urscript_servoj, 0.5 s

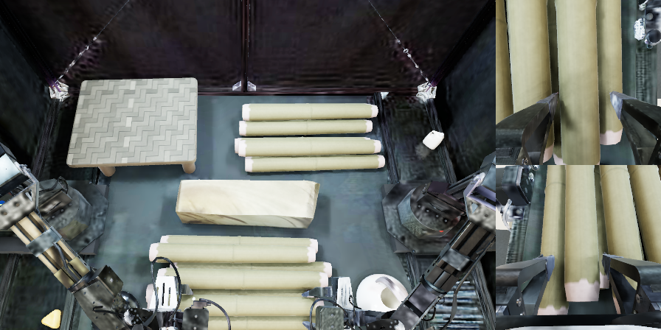R joints 56 11 35 -68 48 103, -232 -135 71, 17 70 -69, 98 -3 21, 54. L joints -47 11 23 34 50 -65, -230 132 81, 17 -43 -89, -98 2 -19, 55. Camera -303 17 959, 44 -2 -90, -1 -100 2
servoj([0.9723, 0.2003, 0.6099, -1.1792, 0.8352, 1.8045]) # right
rq_move(44) # right
servoj([-0.8152, 0.1984, 0.3999, 0.5861, 0.8701, -1.1288]) # left
rq_move(38) # left

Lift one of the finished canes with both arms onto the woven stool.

servoj([0.9586, 0.2226, 0.6196, -1.2052, 0.8201, 1.8374]) # right
rq_move(49) # right
servoj([-0.8098, 0.2133, 0.4210, 0.6058, 0.8417, -1.1576]) # left
rq_move(43) # left
